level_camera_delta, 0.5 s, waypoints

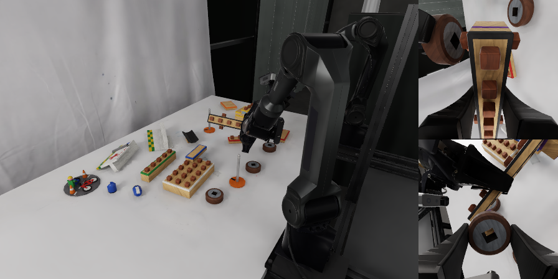R 211 343 822, -42 64 -64, -40 50 77, 51. L 134 372 790, 2 42 91, -23 88 -41, 31. Camera 497, 0 47 88, 100 0 0

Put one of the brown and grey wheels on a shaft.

R498512494500499500459 L500500500499499500469
